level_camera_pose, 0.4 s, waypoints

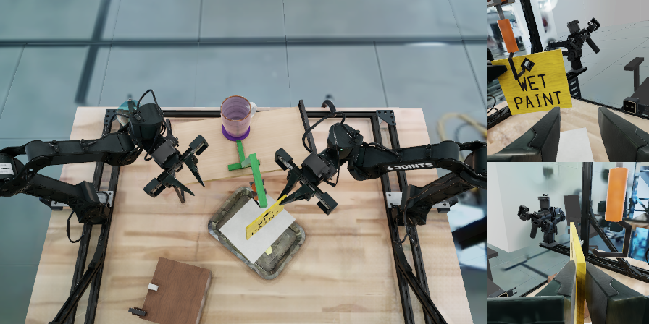R 80 787 272, -77 -1 -64, -64 0 77, 5. L -121 796 307, 70 5 -71, -70 17 -69, 27. Camera 1072, -1 91 43, 100 1 0
R520697318423499436436500577005 L470699327570505429430517431027

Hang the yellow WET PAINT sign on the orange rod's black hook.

R520697318423499436436500577000 L472697330575503434434510425028
